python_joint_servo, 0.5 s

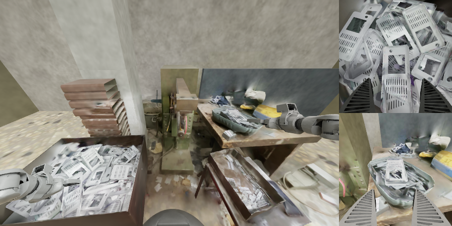R joints -57 -46 43 -115 52 -72 4, 576 -564 1029, 85 -9 -52, -11 -99 -2, 90. L joints 98 49 -47 -108 -100 58 43, 306 614 760, 34 23 -91, 55 -83 0, 113. Base. Camera 42 24 1405, 86 -1 -50, -1 -100 0
right.servo_j([-1.000, -0.805, 0.755, -2.016, 0.902, -1.260, 0.077])
right.gripper.move(0.090)
left.servo_j([1.709, 0.855, -0.812, -1.888, -1.752, 1.012, 0.748])
left.gripper.move(0.113)
base.move(0.000, 0.000, 0.000)

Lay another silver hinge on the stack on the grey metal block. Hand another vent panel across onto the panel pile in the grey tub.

right.servo_j([-1.374, -0.736, 0.937, -2.164, 1.047, -1.286, 0.088])
right.gripper.move(0.071)
left.servo_j([1.709, 0.855, -0.811, -1.888, -1.754, 1.012, 0.746])
left.gripper.move(0.115)
